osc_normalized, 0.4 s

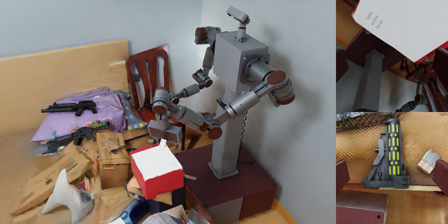R 415 -294 116, 47 7 -88, 12 -99 -1, 84. L 560 333 567, -22 -25 -94, 73 -68 1, 84. Camera 951 1417 1552, -28 -78 -56, -94 34 0

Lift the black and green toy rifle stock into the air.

[-0.005, 0.059, -0.125, 0.003, -0.008, 0.022, -1.00, 0.068, -0.069, 0.020, -0.027, 0.045, 0.119, -1.00]
